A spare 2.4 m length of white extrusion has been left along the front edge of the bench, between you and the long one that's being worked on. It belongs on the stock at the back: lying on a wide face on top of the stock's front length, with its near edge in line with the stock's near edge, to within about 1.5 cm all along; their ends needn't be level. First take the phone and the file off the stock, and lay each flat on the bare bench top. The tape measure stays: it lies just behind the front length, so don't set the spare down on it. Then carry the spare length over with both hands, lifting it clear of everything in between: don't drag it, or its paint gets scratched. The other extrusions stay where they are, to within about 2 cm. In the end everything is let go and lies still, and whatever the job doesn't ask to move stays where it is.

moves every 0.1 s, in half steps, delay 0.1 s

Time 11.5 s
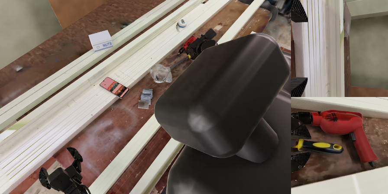C558 R572715465508584553567535435026e596636354 L404691298433528569571499570105e509649201

R493512505
R495502503
R494500501
R496500499
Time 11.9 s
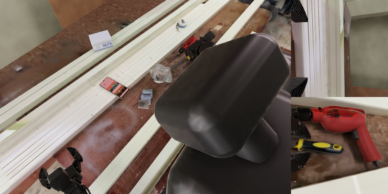C558 R572718466508584554567535435026e595636355 L404691298433528569571499570105e509649201

R496500499
R496500499
R494500501
R494500501
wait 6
R500482500500500500525
R500462500500500500525
R502422504502498501522
R505394504503498500511
R479380504504490495500
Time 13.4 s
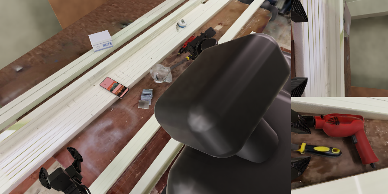C558 R570708465507585553567535435047e598635354 L404691298433528569571499570105e509649201

R449384500502480494500
R408418496503466493500
R387452491503458490500e483492522
R369480482500452490500e468496528
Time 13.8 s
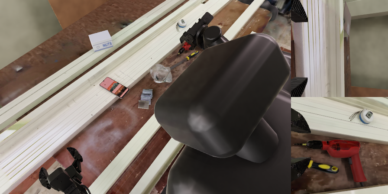C558 R558690464502584554579532448050e601632356 L404691298433528569571499570105e509649201

R365478487502452491500
R368480486502452488500
R369482485502454488500
R371484479502452488500
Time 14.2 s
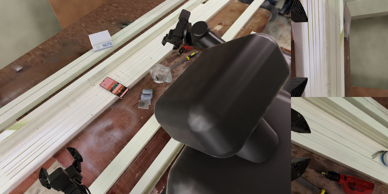C558 R530688459489585552594525478050e594630363 L404691298433528569571499570105e509649201

R372484472502450488500
R376486460504450488500
R380490448503450490500
R388496431502450488500
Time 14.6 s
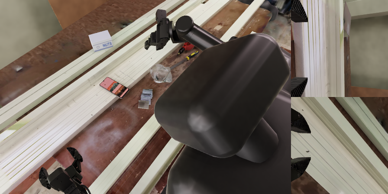C558 R504687451478586547598517514050e583626370 L404691298433528569571499570105e509649201

R393498425502452488500e438498510
R401502413502452488500e442504502
R407502405500452490500
R415504401502452488500
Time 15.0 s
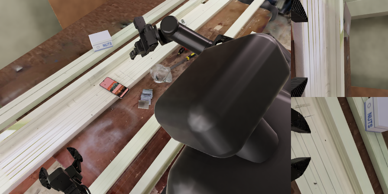C558 R484688434471588538588509547050e572626372 L404691298433528569571499570105e509649201

R416504400502452488500
R417510395500454490500
R420514398502456491500
R431530407501466493500
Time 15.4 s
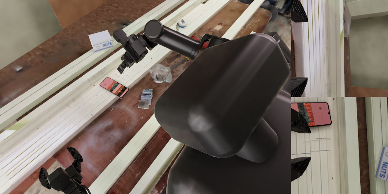C558 R467690412467590527567502574050e561625372 L404691298433528569571499570105e509649201

R438540414499474494500e446516472
R462540442501486496500e464518474
R477532458
R494518488
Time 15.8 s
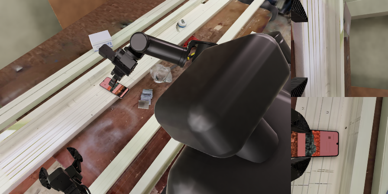C558 R456697397466591522555500584050e552627368 L404691298433528569571499570105e509649201

R501510496
R502502504
hold
hold
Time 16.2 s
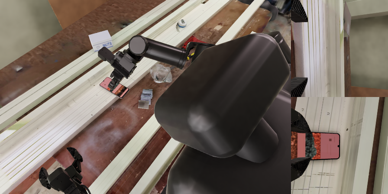C558 R456699396466591522555500584050e552628367 L404691298433528569571499570105e509649201

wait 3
R499512504500500500540
R495524506500500500540
R492534507500500500540
R486538504500500500530
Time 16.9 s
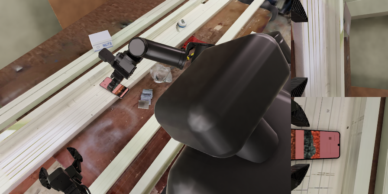C558 R455702397466591523555500583081e551628367 L404691298433528569571499570105e509649201

R489534504500500500518
R490526502500500500509
R492520504
R492518504
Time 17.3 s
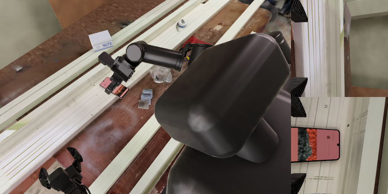C558 R453709398466591523555500583105e548628366 L404691298433528569571499570105e509649201

R494510501
R497502500
hold
hold
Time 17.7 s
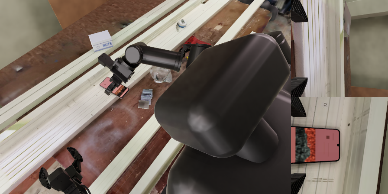C558 R453711398466591523555500583106e547628366 L404691298433528569571499570105e509649201

hold
R498498499500500500460
R498498499500500500460
R498498499500500500460
R500498500500500500460
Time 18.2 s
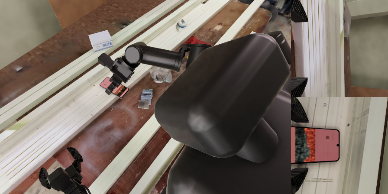C558 R452711398466591523555500583082e547628366 L404691298433528569571499570105e509649201

R500500500500500500460
R500500500500500500460
R500500500500500500460
hold
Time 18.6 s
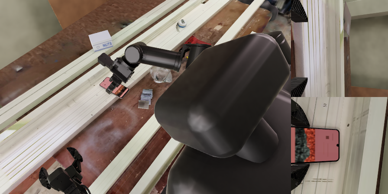C558 R452711398466591523555500583075e547628366 L404691298433528569571499570105e509649201

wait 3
R500482500
R500464500
R510446475499504502490
R522438451500506500490
R537468412499508502490
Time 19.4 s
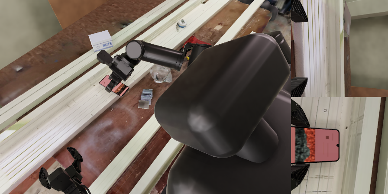C558 R454703395468592524557499582075e550629365 L404691298433528569571499570105e509649201

R547496389499510502490
R555516370496510502490
R554516372496510502490e561566408
R548540385497510500490e556554411
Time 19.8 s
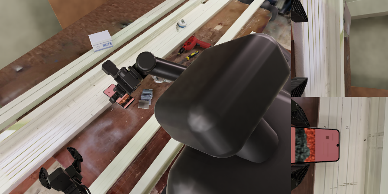C558 R463701374469591527563499577075e561640354 L404691298433528569571499570105e509649201

R542566396497508500490
R530584437
R515586466
R508562493
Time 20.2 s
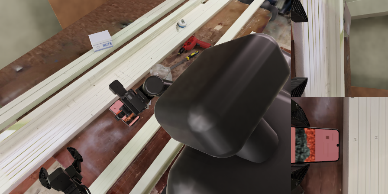C558 R470713358469591527566500575075e569647342 L404691298433528569571499570105e509649201

R507542495
R504520498
R503506500
hold
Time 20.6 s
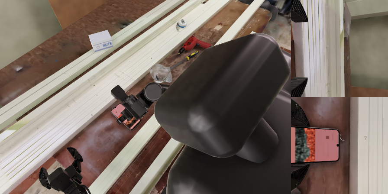C558 R470721358470591527567499575075e569648341 L404691298433528569571499570105e509649201

hold
R501502498500502500524 L500500500500500500493
R501500498500502500524 L500500500500500500493
R501500498500500500522 L500500500500500500494
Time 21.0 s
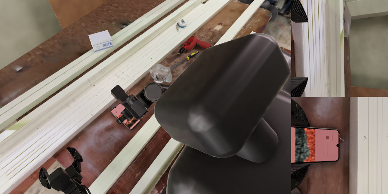C558 R470720358470591528567500574081e569648341 L404691298433528569571499570103e509649201

R501502498500500500512
hold
hold
R502502497
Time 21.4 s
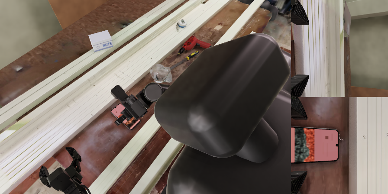C558 R470720358470591528567499574099e569648341 L404691298433528569571499570098e509649200

R502502497
R501486498 L507498501497502500500
R501468498 L513498500495506503500
R500432500 L527496498491512505500e476484453
R500408503 L540496498488516506500e472478439
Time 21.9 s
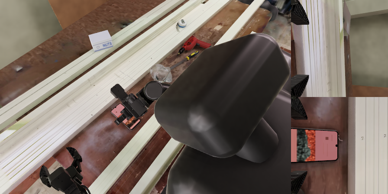C558 R471716358471591528567499574099e570647341 L406690298434528570573502568098e509648198

R517400508504482498500 L554494500481522508500
R537402514508466496500 L566494501478524508500
R553432527513456493500 L570492499477528510500
R556464527517452491500 L574494497477530510500
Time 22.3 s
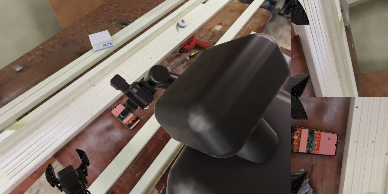C558 R477698358469592525554495584099e572645347 L416689298443534575582515556098e505643187

R560486525516450490500 L576496494475528508500
R559492519516448490500e545434587 L577498493475528506500
R562492522517448488500e547424589 L580500492475530506500
R561492520517446488500 L578502488475530506500
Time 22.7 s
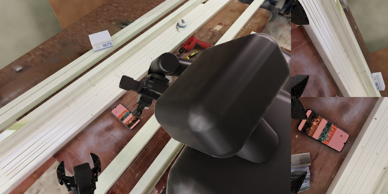C558 R488695362467592522519484597099e581635361 L430688296456545578590528534098e501636177

R559494516516448490500 L581504488475530503500
R560492517516448490500 L581504485474530500500
R566492514516448487500e544390566 L582506484474528500500
R570494512516448487500e542380559 L582508484474528500500
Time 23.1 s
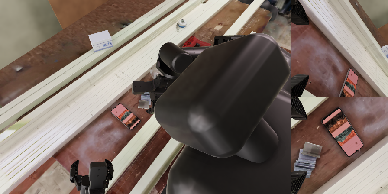C558 R500694365466592519481473595099e590619373 L446689293471559575593534509098e495629170

R582498517514446486500 L585510483474530497500
R591500514511446483500 L581510483476528498500
R611502515508450483500 L580510480476528498500
R627508512505454481500 L586514479474528494500
